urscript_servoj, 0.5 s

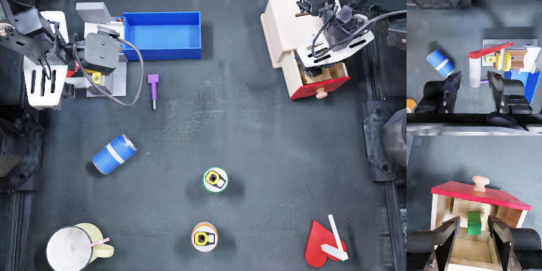R joints -39 -9 42 1 55 29, 159 -257 78, -1 0 -100, -37 93 1, 39. L joints 23 -19 28 0 80 22, 98 241 195, 0 0 -100, 100 -1 0, 43. Camera -108 3 744, 18 0 -98, -2 -100 0
servoj([-0.6864, -0.1494, 0.7366, 0.0247, 0.9621, 0.5003]) # right
rq_move(97) # right
servoj([0.3991, -0.3252, 0.4964, -0.0021, 1.3913, 0.3920]) # left
rq_move(79) # left

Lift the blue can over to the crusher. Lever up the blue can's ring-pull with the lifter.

rq_move(94) # right
servoj([0.3298, -0.2341, 0.3569, 0.0234, 1.3593, 0.0764]) # left
rq_move(17) # left
